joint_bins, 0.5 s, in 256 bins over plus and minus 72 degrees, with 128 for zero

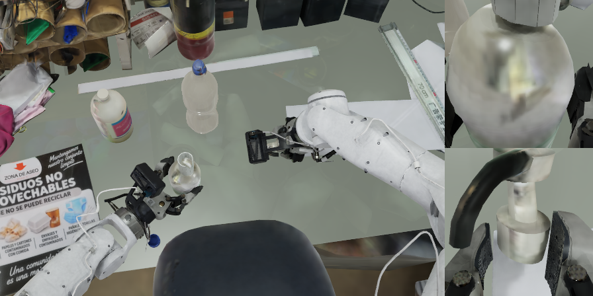R joints 1 -51 -16 -72 -43 -42 33, 538 -201 51, 22 24 -95, 97 1 23, 37. L joints 48 -55 -17 -76 47 -8 25, 486 30 80, 59 -80 -7, -81 -59 -1, 76. Camera 60 10 1230, 38 -6 -92, -14 -99 0

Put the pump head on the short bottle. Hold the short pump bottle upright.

129 140 134 108 143 137 129 0 131 130 126 122 126 135 125 74
